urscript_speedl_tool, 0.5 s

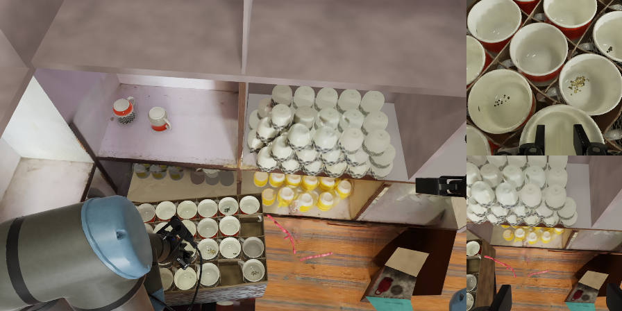R 399 596 291, 2 88 48, 100 -1 -2, 88. L -148 1088 303, 32 92 23, 65 -3 -76, 30. Camera 1027, 0 86 51, 100 0 0

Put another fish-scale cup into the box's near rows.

speedl(in_tool([0.000, 0.000, 0.000, 0.00, 0.00, 0.00]), a=5) # right
rq_move(0) # right
speedl(in_tool([-0.016, -0.001, 0.032, 0.01, 0.00, 0.00]), a=5) # left
rq_move(93) # left
